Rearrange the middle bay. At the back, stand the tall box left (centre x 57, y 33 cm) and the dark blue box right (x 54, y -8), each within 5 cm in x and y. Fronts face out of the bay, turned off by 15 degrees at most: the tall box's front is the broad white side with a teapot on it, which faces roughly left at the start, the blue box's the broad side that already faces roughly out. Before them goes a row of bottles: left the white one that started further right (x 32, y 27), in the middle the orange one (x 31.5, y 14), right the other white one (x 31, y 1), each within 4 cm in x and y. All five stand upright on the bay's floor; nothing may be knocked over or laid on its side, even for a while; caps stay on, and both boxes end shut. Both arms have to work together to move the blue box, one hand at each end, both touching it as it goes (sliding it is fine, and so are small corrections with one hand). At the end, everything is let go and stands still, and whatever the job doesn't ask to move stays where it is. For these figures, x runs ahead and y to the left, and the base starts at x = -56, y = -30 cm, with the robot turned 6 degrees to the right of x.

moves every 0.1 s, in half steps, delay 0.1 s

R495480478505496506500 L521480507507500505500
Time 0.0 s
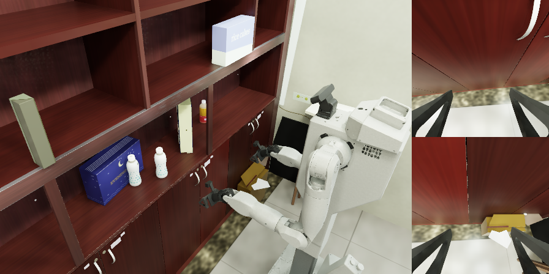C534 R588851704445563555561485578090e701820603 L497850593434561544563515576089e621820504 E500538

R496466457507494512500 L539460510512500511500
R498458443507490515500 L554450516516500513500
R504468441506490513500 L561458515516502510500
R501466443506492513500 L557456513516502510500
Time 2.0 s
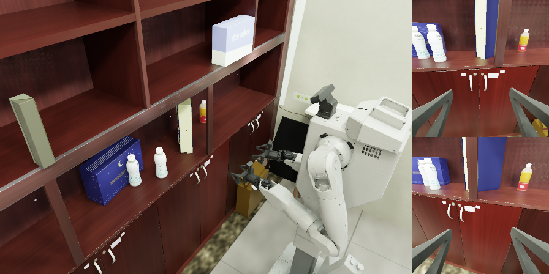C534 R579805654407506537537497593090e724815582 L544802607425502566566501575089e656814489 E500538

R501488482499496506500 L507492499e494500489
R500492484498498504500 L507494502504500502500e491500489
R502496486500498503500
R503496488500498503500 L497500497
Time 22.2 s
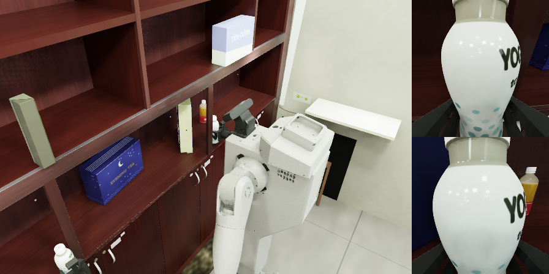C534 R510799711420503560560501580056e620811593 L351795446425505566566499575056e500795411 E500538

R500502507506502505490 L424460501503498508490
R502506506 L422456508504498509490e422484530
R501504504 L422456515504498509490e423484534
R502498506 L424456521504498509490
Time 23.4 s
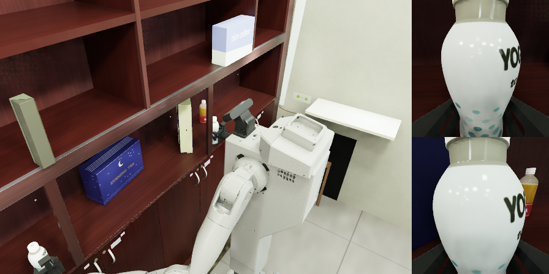C534 R510800712420499560560500580056e619811593 L322800451423505564564499577056e472789424 E500538

L494484502503500508490
L494486502503500508490
L495488504505500506490
L497488502
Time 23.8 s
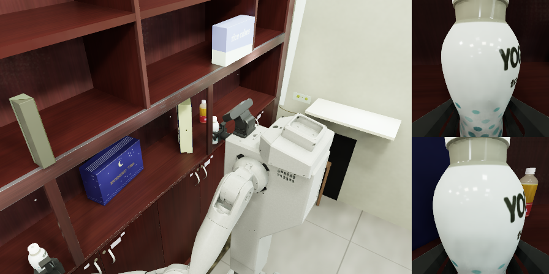C534 R510800712420499560560500580056e619811593 L321801451423503564564500577056e471789425 E500538

L497492502
L498500504
L498500504
L498498504
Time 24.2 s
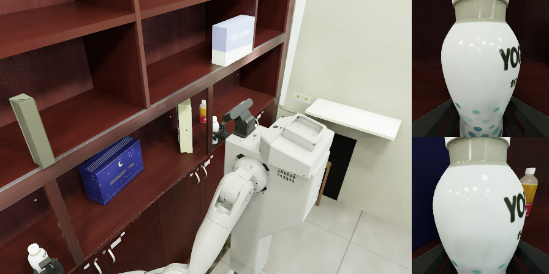C534 R510800712420499560560500580056e619811593 L321801451423502564564500577056e471789426 E500538

L498496501
L498496501
L500496503
L500496503
L500496503
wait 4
R500500500499500498535 L500498500500500500535
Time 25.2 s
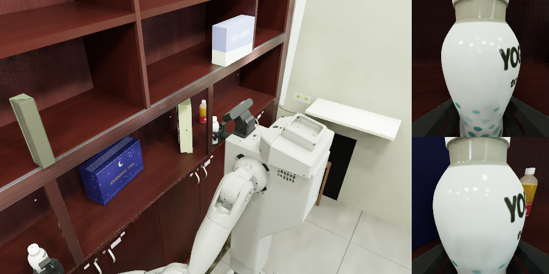C534 R510800712420499561561500580056e619812593 L321801451423501564564500577056e471789426 E500538

R500500500499500498535 L500498500500500500535
R499502498500500500530 L500500500498500501530
R494504495498498501509 L500508497497500500510
R494504495 L500508497
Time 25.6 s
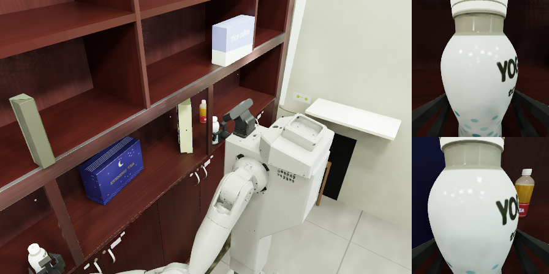C534 R511799713421499562562500579089e619811593 L321799452423499564564500577089e470789426 E500538

R498502497 L500506497
L500504497
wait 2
R523500481 L523500481
R544498462 L544498462
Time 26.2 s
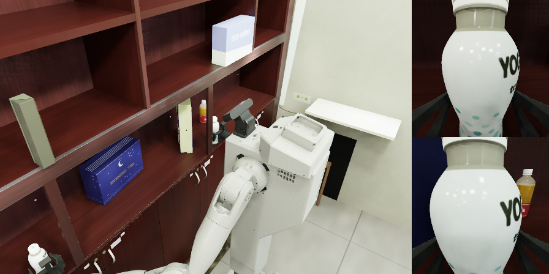C534 R510799712421499561561500579089e620811592 L321799451423500564564501577089e472789426 E500538

R559502452 L561504451
R558512447 L564512455
R548512440498498497500 L567514473
R541506438 L568512485499502496500
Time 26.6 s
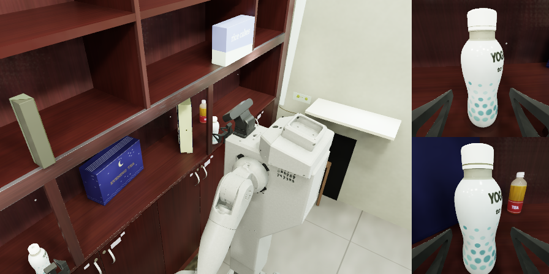C534 R520798704421498561561499579089e628811584 L331798443423499564564502577089e481791418 E500538

R529506434499496498500 L570514501
R519510431499494498500 L572514510500504497500
R506512426 L572514524
R497510425499496498500 L571516530499502496500
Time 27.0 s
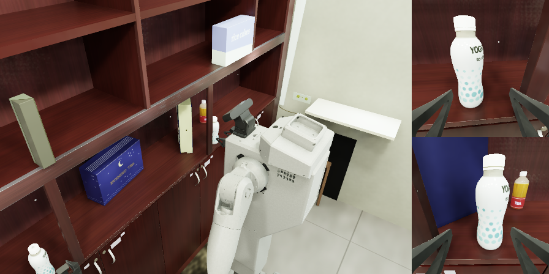C534 R525798691419500559559499581089e636810574 L344798443424500565565501576089e494795414 E500538

R486508426 L567514538
R482508431 L564512543
R474506435497500500500 L559512546
R468506436 L555510551499498498500
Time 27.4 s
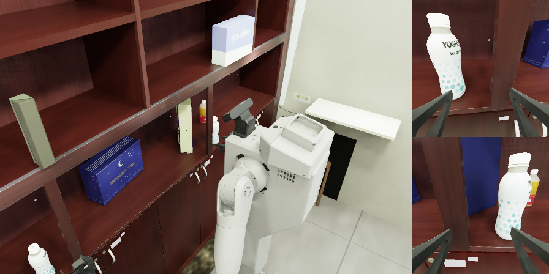C534 R521800677418500557557500582089e638810565 L357800451425502566566500575089e506798412 E500538

R465504442 L550510555
R460506445499502498500 L549508561500500497500
R457506448 L545512564500498497500e542524526
R453504450 L542510564e538524529
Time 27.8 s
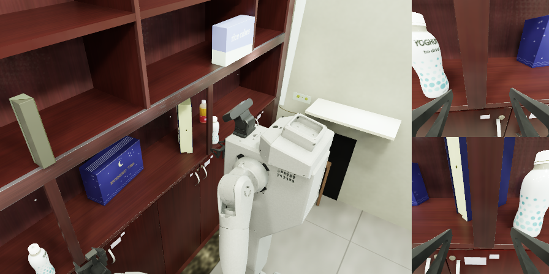C534 R513801664418501557557500582089e636811559 L366801462424503564565501576089e515802415 E500538

R450502455499502498500 L537510567500498497500
R446498460 L531506569
R443496463 L525504568
R442498465500500500500 L521504569500500497500
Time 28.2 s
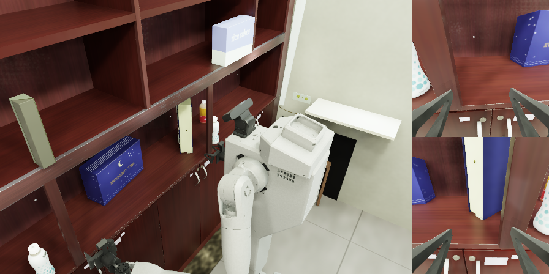C534 R503802654418503557557500582089e631813555 L372803475423504563564501577089e521805419 E500538

R439500468 L518506571
R437500472 L512498573500500500500
R435502476499502498500 L508500571
R435502476 L506500572500500497500
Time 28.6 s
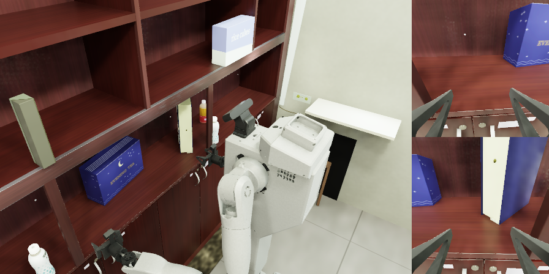C534 R490803647418503557557500582089e623816554 L376804489423506563563501577089e522808424 E500538

R433498477500500500500 L504500574
R433500480 L503498575
R434500481499500498500 L500500574
R431500481 L499500573499500498500
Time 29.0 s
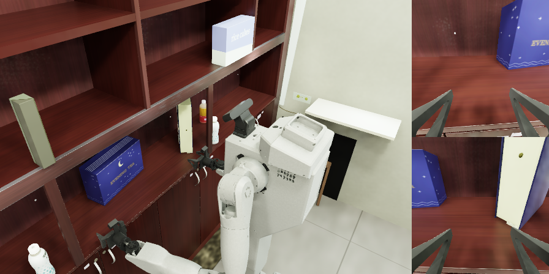C534 R477804641417505556556500583089e613818554 L377805504423507563563500577089e520811430 E500538

R431498481 L499500573
R431500481500498500500 L498498571e484516549
R431500481 L497498574
R431500484499500498500 L497502574500500497500
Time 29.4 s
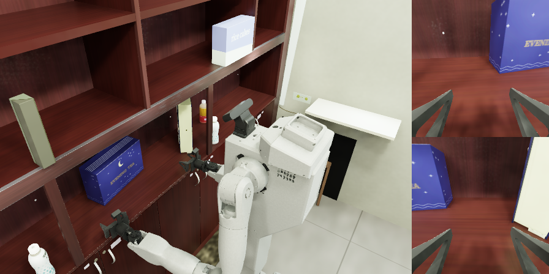C534 R463804636417505555555500583089e602819554 L377806518423508563564501577089e516813438 E500538

R430500482 L498502576
R429498480 L495500571
R429500480500500500500e449500522 L494500574
R429500480e452500530 L497502574500502497500
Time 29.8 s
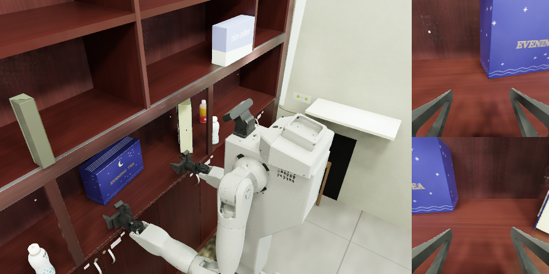C534 R450805632417507555555500583089e591820555 L376807533423509563564501577089e513815447 E500538

R429498480500498500500 L497500574
R434500491 L496498572
R432500488499500498500 L497498560
R424498474e446492525 L497500547
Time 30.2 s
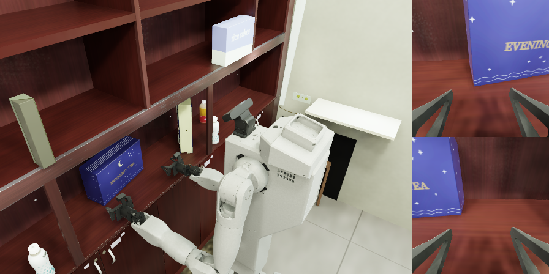C534 R436807629417508555555500584089e581819559 L376808547424510564564501576089e509817455 E500538

R425494476e446492532 L497500522
R434496484500498500500 L498500507
R462498503
R468498496
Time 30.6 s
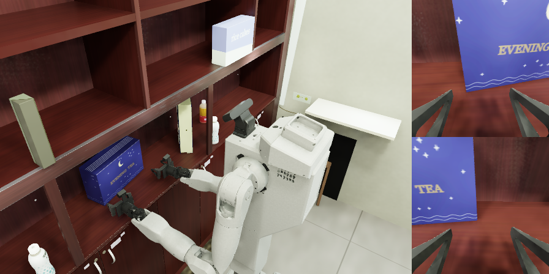C534 R422807623415509553553500585089e571818562 L376807552424510564565500576089e508817459 E500538

R467498492e478494528
R466500488e480494534
R470494492502496499500
R485496513
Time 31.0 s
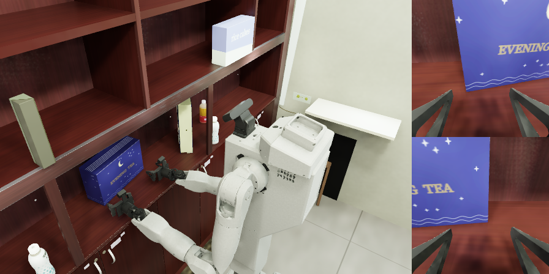C534 R416807619415510552552501585089e567816565 L376807552424510564564500576089e508817459 E500538

R488498507
R486502498
R485502496e492496526
R485500496e492496530
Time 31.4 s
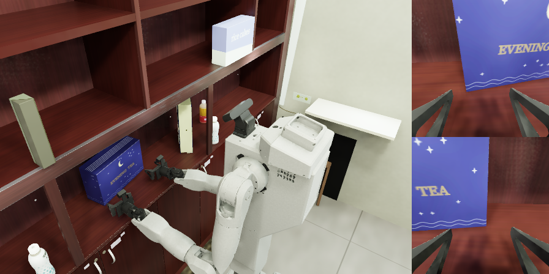C534 R413807620415510552553501585089e564816567 L376807552424510564564500576089e508817459 E500538

R483492497
R496496515
R500500510
R501500504
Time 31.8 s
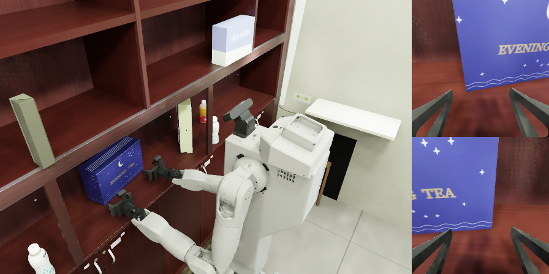C534 R411807619415510552552501585089e563815570 L376807552424510564564500576089e508817459 E500538

hold
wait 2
R489500508500500500460 L488500507500500500460
R476502515500500500460 L475500513499500498460
R466498518500500500460 L466498518500500500460
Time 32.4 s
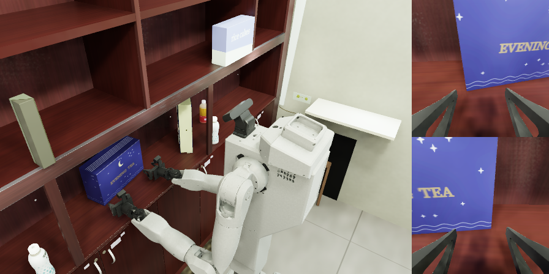C534 R410807620415510552553500585065e562814571 L374809551424511564564500577065e507817459 E500538

R465494516501500502460e468486528 L465490520501500502460
R464492512500498503462e471484531 L464492519501500502462
R465492510500498500478 L464496519500502500478
R470496517 L462496523
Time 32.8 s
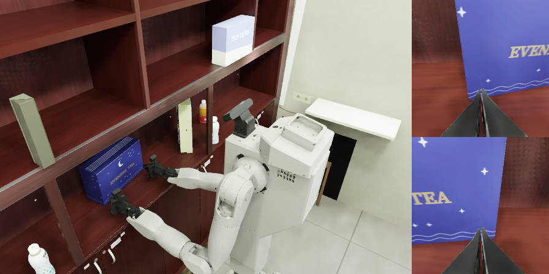C534 R403807623415509552552500585001e556812575 L368809555423511563564500577001e501816464 E500538

R472498513 L459492522
R476498508 L457490522
R476496501e481488521 L455492520
R477496499e483488525 L454492521
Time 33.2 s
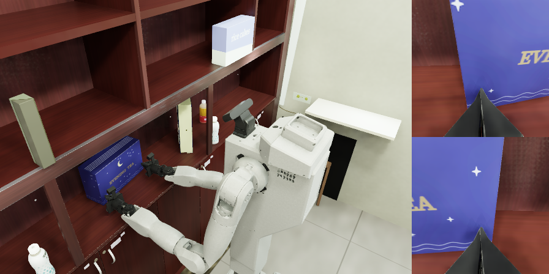C534 R399808627416510553553500585000e551810578 L360809559424512564564499577000e495814469 E500538

R478494504 L452494523
R488496514 L460494520
R493500508 L466494515
R504500495 L485494503
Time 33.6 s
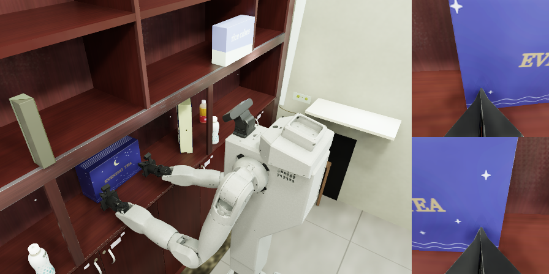C534 R395807626415510552552500585000e549808580 L352808563424512564564499577000e488812474 E500538

R514500485e518506511 L502496493
R531502482500502500500e534514510 L523498488
R545504484 L539500489498504501500
R561510502499508498500 L548506502497510500500
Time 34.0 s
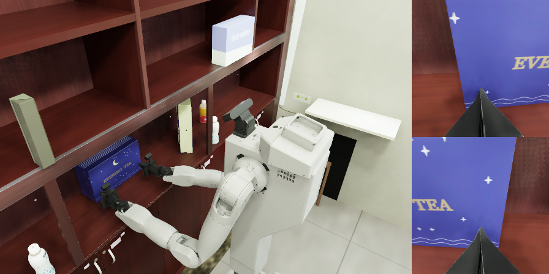C534 R398805623415508552552501585000e551809582 L354807563424510565565500576000e488812473 E500538

R568512508499510498500 L549506513496512498500
R567510518499512498500 L549500533498516497500
R568508525500514500500 L554498550498520497500
R568508532502514499500 L550498555496520498500
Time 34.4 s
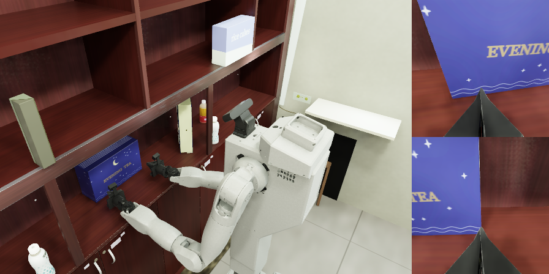C534 R410806626419509559559501581000e561813580 L364809567431514571571500570000e492813470 E500538

R568508532500514497500 L547496550496518498500
R568508532499514498500 L544496550496518498500
R568506532500514500500 L545494551496520498500
R567508528500514500500 L546494553496520498500
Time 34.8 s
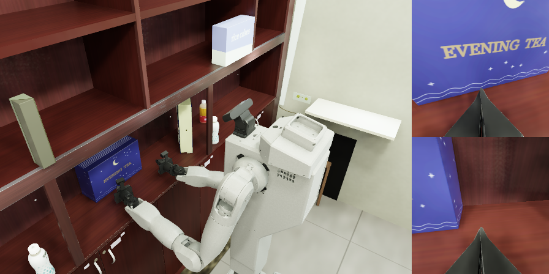C534 R423806634426509567567501574000e569815579 L374809578441517579580500560000e492813470 E500538

R568508529499514498500 L545494551496518498500
R567508530499514498500 L546494553496518498500
R567506530499514498500e536510471 L546494553496520498500
R568508532500514497500e534510465 L546494553497520500500
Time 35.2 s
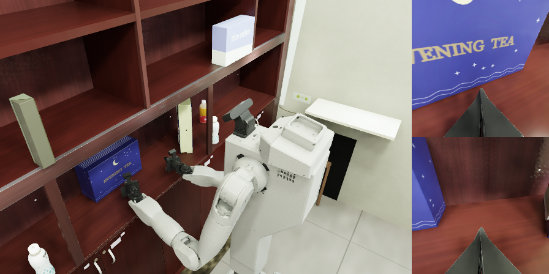C534 R436806641434509574575501566000e577817578 L385809589453521586588499548000e491813471 E500538

R567510528499514498500 L544494550496518501500
R562510517497512500500 L545496551494518499500
R564506523498514501500 L546496553494518499500
R568506532500516500500e524506458 L543494553494518499500
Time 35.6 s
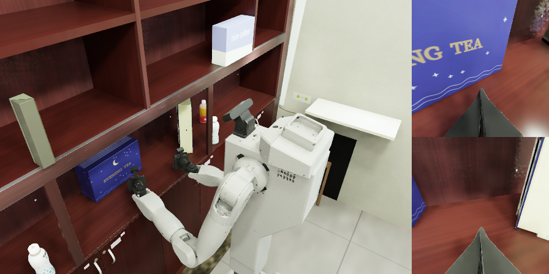C534 R450806648442509581581501558000e584819573 L395809600465524591593500536000e488812474 E500538

R567506530499514498500e519506451 L543496553494520499500
R566510526497514500500 L545496554494520499500
R558508515497512500500 L545496554497518500500
R563506526499514498500e516502461 L545494554497518500500
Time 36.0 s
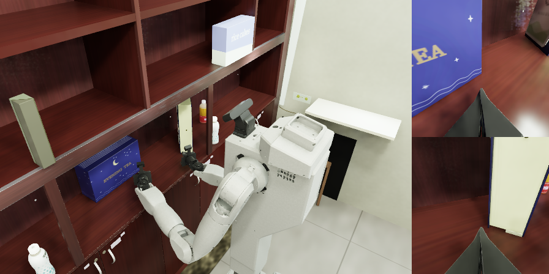C534 R463807655451509587587501549000e589820567 L404809611478528593597500523000e485810478 E500538

R569504534500516500500e513502456 L549496556494520499500
R563508526497514500500 L547496555494520499500
R557510517497512500500 L545492554496518501500
R551504519498510501500 L545494554496518501500
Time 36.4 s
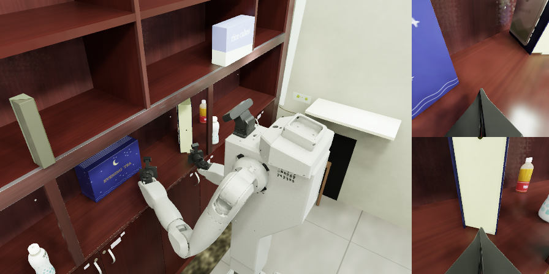C534 R476807662460508591592500540000e592820562 L415809622491532594600500509000e482808483 E500538

R543504518498510501500e500500470 L549496556496518501500
R519504506e492500469 L546494556496518501500
R502504493 L546494556496520501500
R492504489 L546492556496520501500
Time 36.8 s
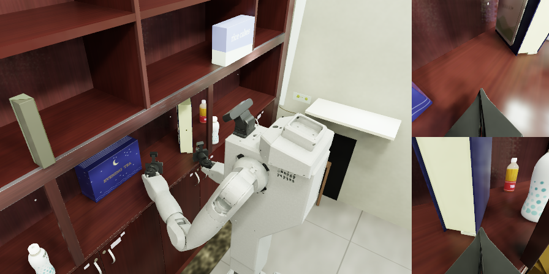C534 R484807667467509594594500533000e593820559 L425809633504536593600500496000e479806490 E500538

R499502496 L544492557496518501500
L547492557496518501500
L549494556496520501500
L549494556496520501500
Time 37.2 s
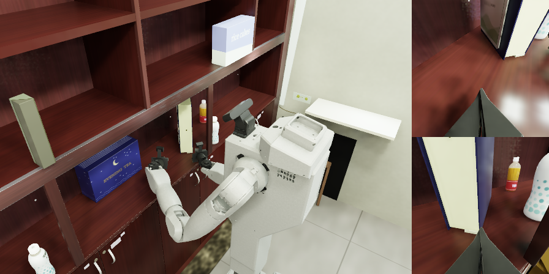C534 R483807666466509594594501534000e592820558 L435809643516539590598500482000e476802499 E500538

L544492557497518502500
Re495500489 L542490554498516501500
Re495500489 L539490546498516501500
L530492538498512501500
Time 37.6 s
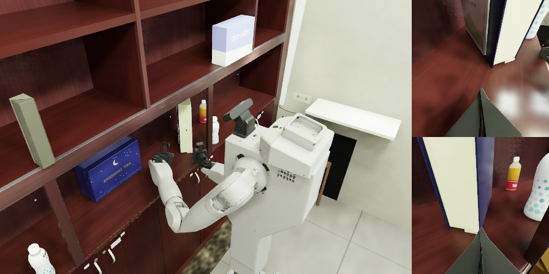C534 R483807666466509594594501534000e592820557 L444809653527542586595499470000e475797508 E500538

L514494522501506502500
L512496516501506502500
L516500515498508501500
L515502517498506501500
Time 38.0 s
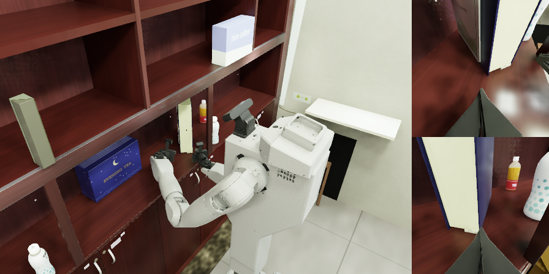C534 R483807665466509594594501534000e592820557 L447809658531543585594500465000e474795513 E500538

L515494517500506500500
L512494513
L509496513501504502500
L511500512501506502500
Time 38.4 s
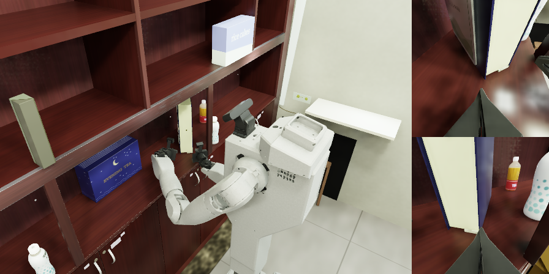C534 R483807665466509594594501534000e592820557 L450808661534544583593500462000e474793516 E500538

L514500512498506501500
L507496510
L504494505
hold
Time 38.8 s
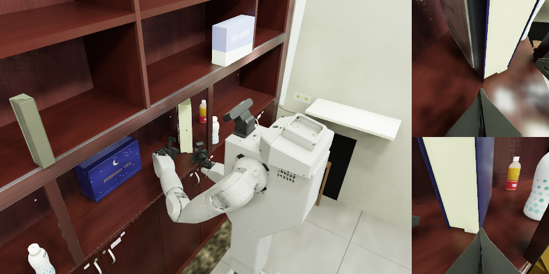C534 R483807665466509594594501534000e592820557 L452808663536544582592500460000e474792518 E500538

hold
hold
R498500514 L502502513
R497500527500498500500 L503502528
R497498537 L505498541
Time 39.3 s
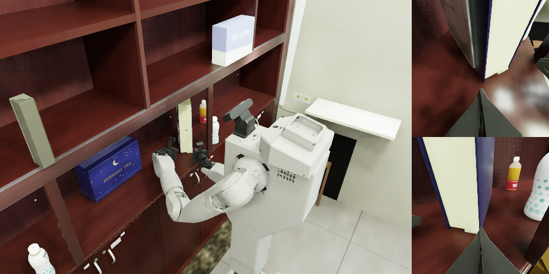C534 R483808666465509593594501535000e591820557 L451809664536545582592500460000e474791520 E500538

R493496538 L506490545503500500500
R494494539 L504490546
R492496540 L500494544
R492498540 L499496543
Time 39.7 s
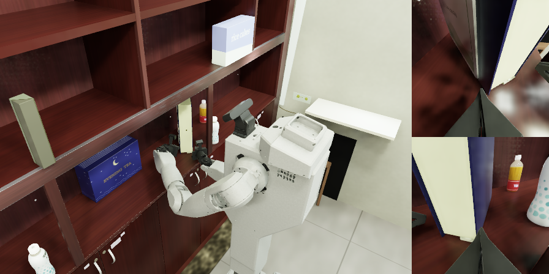C534 R482808673465509593594501535000e589820561 L452809672536544582592500460000e476787527 E500538

R492496540 L501494542
R486494535502498499500 L509492536e494472526
R481494529 L516494528e493478518
R474494522500496500500 L518494514
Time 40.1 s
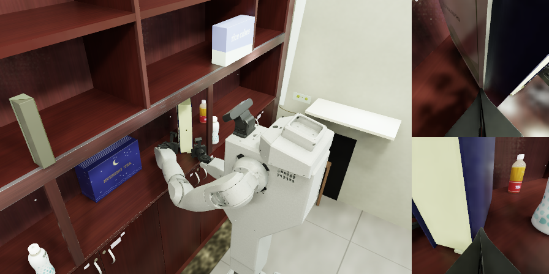C534 R480808679464509593593501536000e586820566 L453809679536545582592500460000e476782534 E500538

R467496516 L518496507
R464498512500494500500 L530498503
R454496504501492502500 L543494501
R452494488500486503500 L551496488504504495500
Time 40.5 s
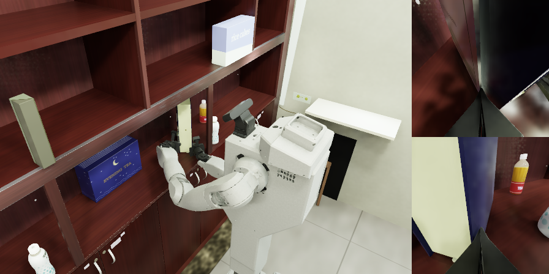C534 R477808683466509593594500535000e583819569 L453809681531546583593503464000e476782534 E500538

R449494475498482501500 L556496479507508492500e498530464
R453492455500476503500 L556498464510510490500e495536449
R455494439498472504500 L553500451512514489500
R458498426498470504500 L555502447512512486500
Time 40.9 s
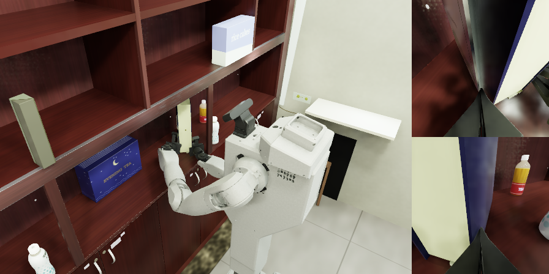C534 R477808683463509593593498537000e585819570 L453808676527542587595505469000e475787526 E500538

R460498422498472504500 L555504450515512487500
R459498421498470504500 L556504451515512487500
R458498419497470502500 L554502453513512488500
R458498419497470502500 L554502453515510489500
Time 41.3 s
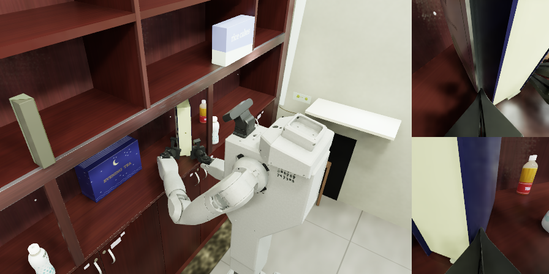C534 R477808674455509589589498545000e592820567 L454808666528532591595503470000e476795515 E500538

R460496418498470504500 L554502453515510489500
R460498418498468504500 L555502450515512489500
R461498417498468504500 L556502451516512491500
R461498417497470502500 L556502451516512491500
